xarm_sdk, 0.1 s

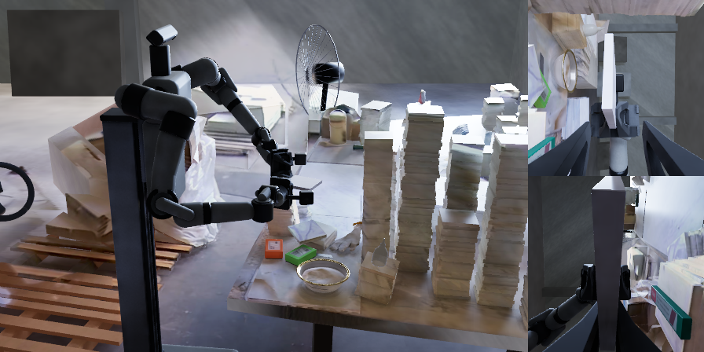R 383 23 203, 24 97 -3, -1 -3 -100, 10. L 379 143 211, 51 -86 -2, 0 -2 100, 41. Camera 504 -1749 881, -11 93 -34, 99 11 0
right.set_servo_cartesian([382.8, 22.7, 203.3, -91.6, 0.4, -14.0])
right.set_gripper_position(97)
left.set_servo_cartesian([379.2, 142.8, 210.8, 90.9, -0.7, 30.9])
left.set_gripper_position(391)

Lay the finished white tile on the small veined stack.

right.set_servo_cartesian([384.5, 22.8, 210.0, -90.0, 0.2, -14.5])
right.set_gripper_position(0)
left.set_servo_cartesian([379.4, 142.7, 210.9, 90.9, -0.5, 31.0])
left.set_gripper_position(381)
